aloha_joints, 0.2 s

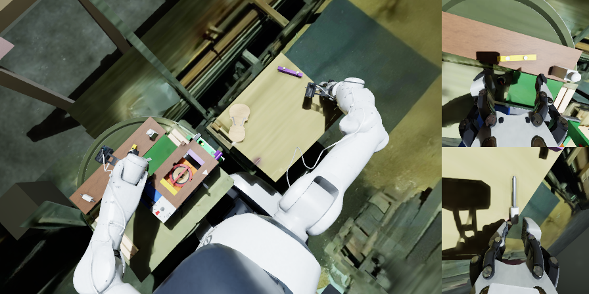R joints -96 -7 36 -41 -45 -20 -16, 126 -808 42, 29 -25 -92, 52 -77 38, 28. L joints 4 -80 18 -62 -45 57 -11, 564 91 135, 45 13 -88, 26 -97 -1, 84. Camera 231 -151 1132, 7 -8 -99, -73 -68 0
[0.078, -1.403, 0.322, -1.074, -0.789, 0.999, -0.195, 0.70, -1.678, -0.123, 0.632, -0.724, -0.791, -0.355, -0.284, 0.23]

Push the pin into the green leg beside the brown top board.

[0.078, -1.424, 0.344, -1.042, -0.868, 0.986, -0.142, 0.70, -1.678, -0.123, 0.632, -0.724, -0.791, -0.355, -0.284, 0.23]
